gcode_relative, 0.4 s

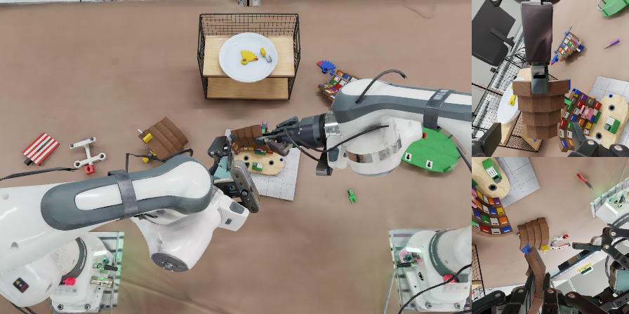R 272 -19 287, 9 85 -52, -82 36 45, 11. L 243 39 283, 79 -37 -49, -61 -36 -71, 78. Camera -41 28 1065, 32 2 -95, -1 -100 -3

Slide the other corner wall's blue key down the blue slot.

T1 G91 G1 X0.6 Y0.9 Z-1.6 A0.0 B0.0 C0.0 S0.0
T2 G91 G1 X-0.3 Y0.5 Z0.8 A-0.1 B-0.2 C-0.3 S77.8
